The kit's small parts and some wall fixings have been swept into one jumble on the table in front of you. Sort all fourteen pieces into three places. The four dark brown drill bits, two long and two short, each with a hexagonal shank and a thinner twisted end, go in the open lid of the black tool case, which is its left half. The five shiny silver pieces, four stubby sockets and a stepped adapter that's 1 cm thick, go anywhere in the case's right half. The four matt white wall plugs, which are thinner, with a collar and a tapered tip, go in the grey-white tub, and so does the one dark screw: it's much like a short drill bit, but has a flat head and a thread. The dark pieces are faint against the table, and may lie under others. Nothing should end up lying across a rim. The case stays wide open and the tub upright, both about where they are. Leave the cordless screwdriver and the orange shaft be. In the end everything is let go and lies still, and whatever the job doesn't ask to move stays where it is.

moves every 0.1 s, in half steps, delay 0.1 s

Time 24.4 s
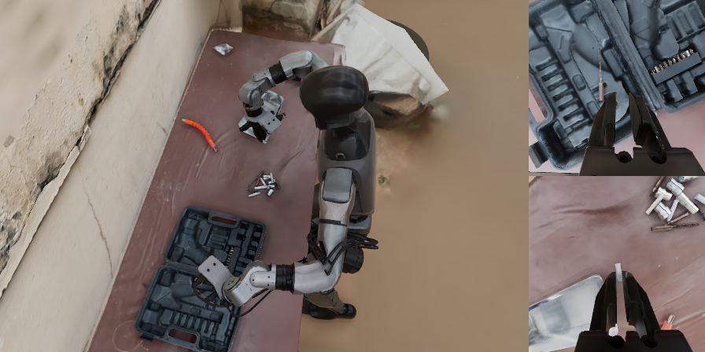C556 R498765465521596481427502431006e528703485 L471765343465588534569499573014e532722333

R490498578503524503495 L524498575502520502500
R490498576505524503495 L525500568502518502500
R491512572505526505495 L528502572502520500500
R492526567507528505495 L531504577502520500500
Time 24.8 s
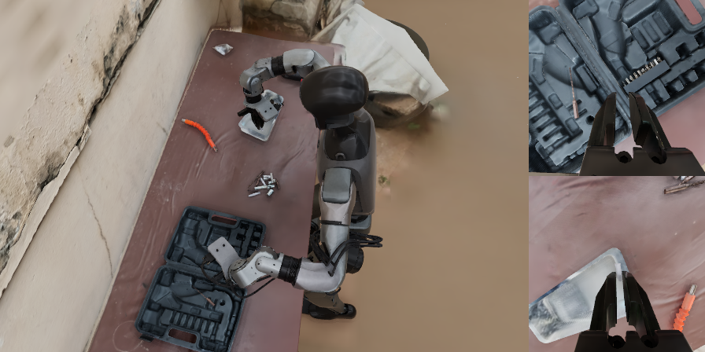C556 R496764476516597481420501441006e529703486 L474764353468587537576500565014e534723334

R497528552507522503495 L528506565502518498500
R500536539508522500495 L529506567503520497522
R502544530508526500495 L532506571502522498522
R503538522508522500495 L527506558502518498513
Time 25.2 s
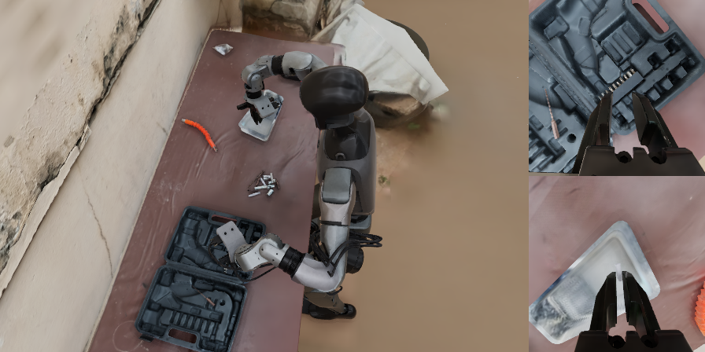C556 R494769483511598481412500452006e528706485 L478764365472587540583500556028e534724334

R503530516508516500495 L530508561502518498500
R504528509506512499495 L531508567502522498500
R508524509505506497514 L536508580503528497500
R508516509503504497507 L540510579502528498500
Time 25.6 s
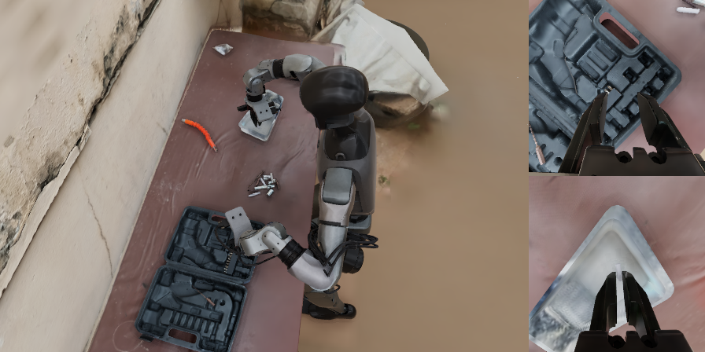C556 R494773485507598482408500461007e529708485 L482764375477587544589501545035e531726336

R508506510 L541512575501528496500
R508500509 L540512573501528496500
R508480510 L537512568501528496500
R506460511 L537512566501530496500
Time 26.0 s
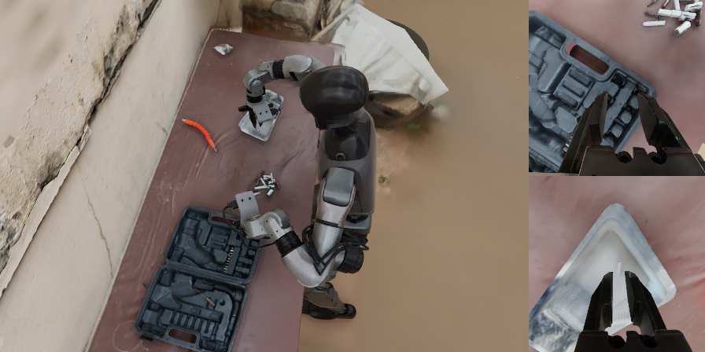C556 R494774485507598483407500462013e529708485 L488765388484587547595501530035e526728338

R502444510 L536512562499530496500
R499440504 L533512558499530496500
R501462504 L530512555500528498500
R504484501 L527512551500528498500
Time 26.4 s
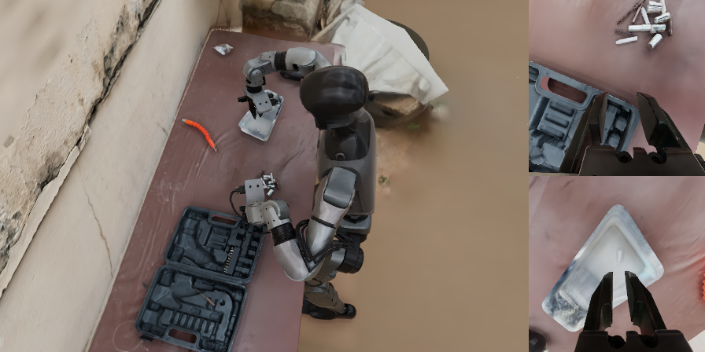C556 R493764487507598484407501463013e531703487 L493766399494587549599500513035e520729343

R504500501 L525510548500528498500
R504500501 L524510544498528498500
R502502502 L523510542500530498500
L523508542500530500500
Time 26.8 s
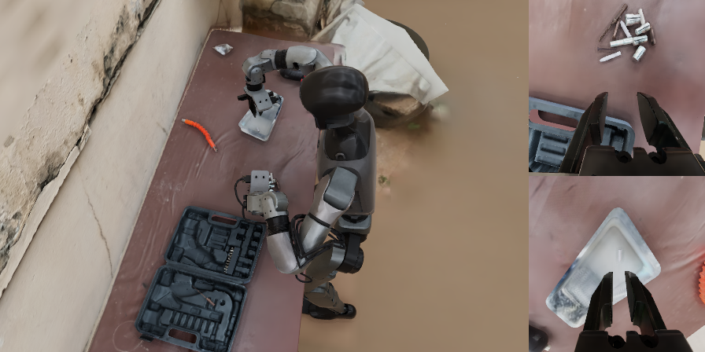C556 R494763487508598484407501463013e531702487 L496766407502587549600499497035e515730347

R503502503 L521508539500530500500
L518506535500530500500
L511506524500520500500
L511504522502520500500
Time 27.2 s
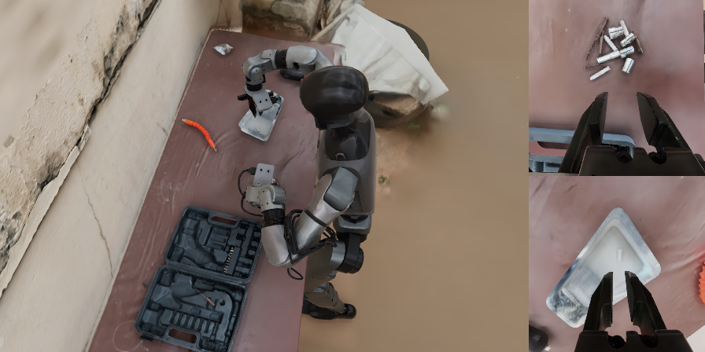C556 R494763487508598484407501463013e531702487 L499767412510587548598499481035e511729350

L511502522502520500500
L507500521502520502500
L509502521500522502500
L508502519500524502500
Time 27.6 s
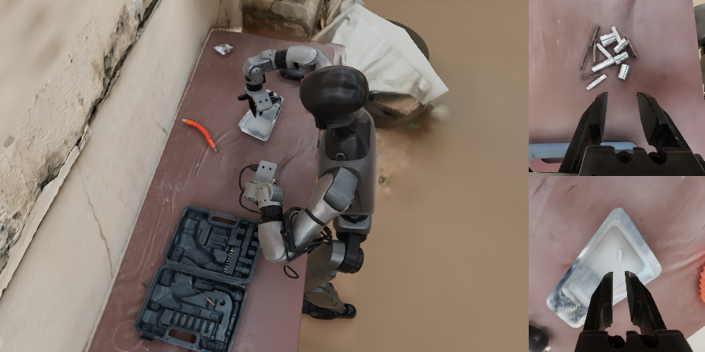C556 R494763487508598484407501463013e531702487 L501768414515587547596499471035e509729352

L508500519502522500500
L508502517502514500500
L506500517502510502500
L503500516500506502500
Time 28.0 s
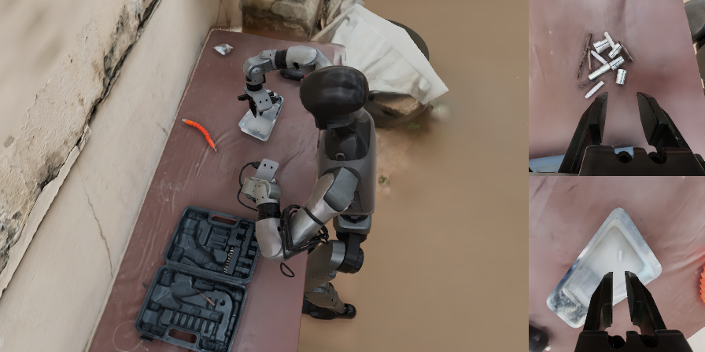C556 R494763487508598484407501463013e531702487 L502768416520587545593498463035e507728354

Re496490499 L502498510
Re496490499 L502498508
L499498506
L499498506
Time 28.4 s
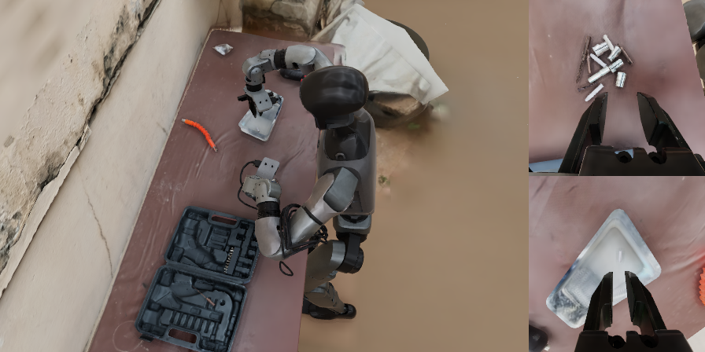C556 R494763487509598484408502462013e530701487 L502768417520587545592498462035e506728355

R498496502 L499498506
R496496501 L501500504
R496498499
hold
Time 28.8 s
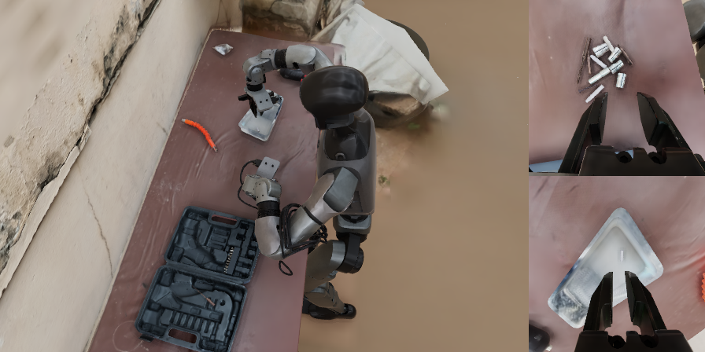C556 R494763487509598484407502463013e531701487 L502768418520587544592499461035e506728355

hold
hold
L504508511502500500492
L511520522502500500492
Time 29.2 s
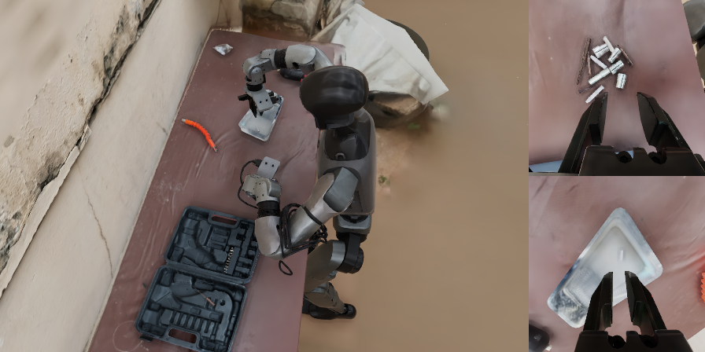C556 R494763487508598484407502463013e530701487 L502768418520587545592499460034e506729356

L511530524500500500495
L510536518
L506536507
L503534503
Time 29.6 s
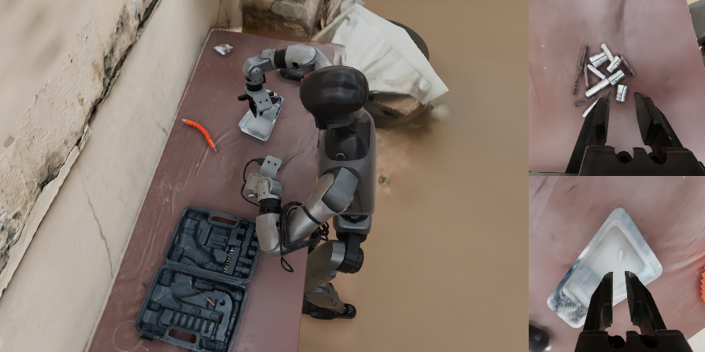C556 R494763487508598484407502463013e530701487 L504773422520587545592499460028e507731359

L500528500
L500524500
L502518500
L502514500
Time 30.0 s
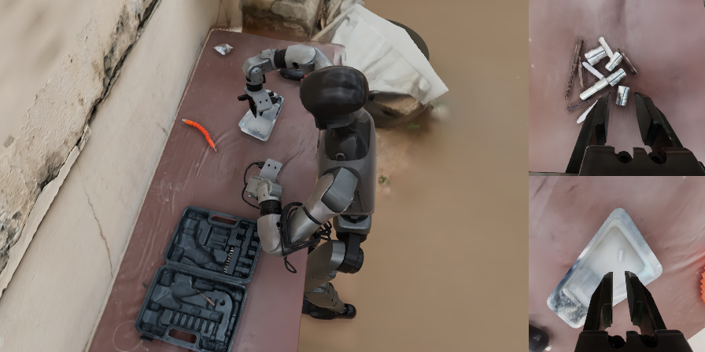C556 R494763487508598484407502463013e530701487 L504777422520587545592499460028e508733359

L502508500500500500472
L502504500500500500472
L502502500500500500485
L504502499500500500487
